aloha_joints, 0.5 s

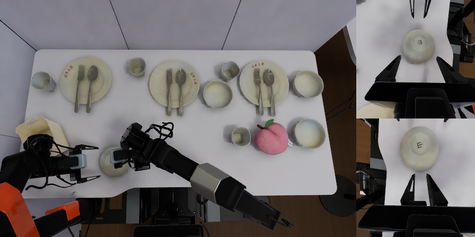R joints 61 133 -115 44 21 -34, 194 143 58, -8 53 -85, 99 17 1, 25. L joints 19 90 -44 53 -44 103, 173 266 58, 11 -70 -70, -99 -16 -1, 94. Camera 152 -2 850, 23 -2 -97, 1 -100 2
[0.335, 1.569, -0.763, 0.919, -0.763, 1.799, 1.00, 1.059, 2.322, -2.002, 0.763, 0.365, -0.592, 0.27]

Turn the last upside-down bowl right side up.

[0.341, 1.620, -0.637, 0.762, -0.763, 1.807, 1.00, 1.068, 2.320, -1.865, 0.621, 0.365, -0.570, 0.27]
